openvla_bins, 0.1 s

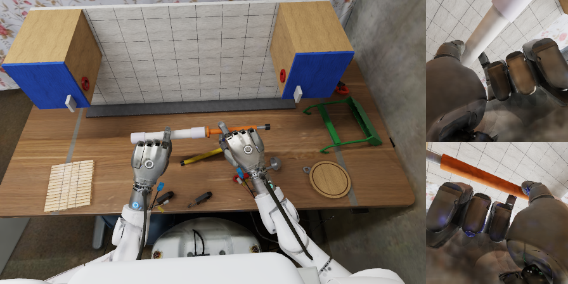R 23 -32 805, -37 -46 81, -3 87 48, 12, tips -40 -155 236, -40 -176 238, -19 -147 138, 2 -150 134, 22 -156 126. L -137 -17 809, -3 -56 82, -9 -82 -56, 23, tips -70 152 224, -71 186 226, -35 155 128, -17 158 123, 1 165 116. Camera 903, 0 -52 -85

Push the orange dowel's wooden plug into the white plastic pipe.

126 128 128 128 128 128 0 128 128 128 128 128 128 128 128 128 128 128 128 128 128 128 128 128 128 128 128 128 0 128 128 128 128 128 128 128 128 128 128 128 128 128 128 128
